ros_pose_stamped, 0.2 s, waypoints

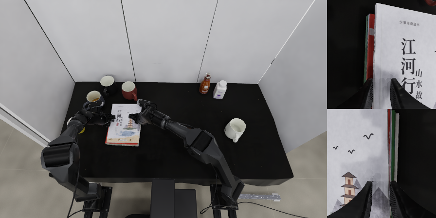R 365 115 67, 35 33 -88, -5 -93 -37, 19. L 373 274 63, 42 -33 -85, -4 -94 35, 20. Camera -117 3 970, 52 -2 -85, -2 -100 1
right_pose: {position: {x: 0.3647, y: 0.1153, z: 0.0670}, orientation: {x: -0.968, y: 0.057, z: -0.168, w: 0.179}}
right_gripper: {position: 0.0188}
left_pose: {position: {x: 0.3732, y: 0.2738, z: 0.0631}, orientation: {x: 0.961, y: 0.021, z: 0.213, w: 0.177}}
left_gripper: {position: 0.0198}

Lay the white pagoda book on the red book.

right_pose: {position: {x: 0.3624, y: 0.1325, z: 0.0791}, orientation: {x: -0.959, y: 0.054, z: -0.182, w: 0.211}}
right_gripper: {position: 0.0179}
left_pose: {position: {x: 0.3590, y: 0.2605, z: 0.0565}, orientation: {x: 0.961, y: 0.013, z: 0.188, w: 0.201}}
left_gripper: {position: 0.0186}
